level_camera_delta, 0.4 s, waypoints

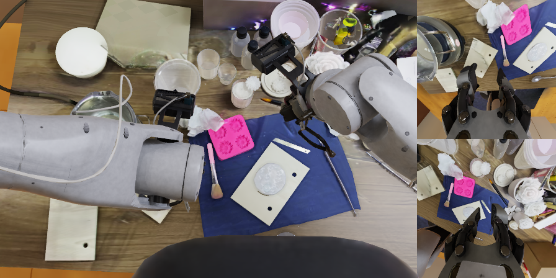R 155 831 288, -20 94 27, 80 0 60, 23. L -55 855 182, 1 97 25, 99 2 -14, 41. Camera 992, 0 97 25, 100 0 0

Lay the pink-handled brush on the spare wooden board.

R500500500500500500501 L569568497501462497499
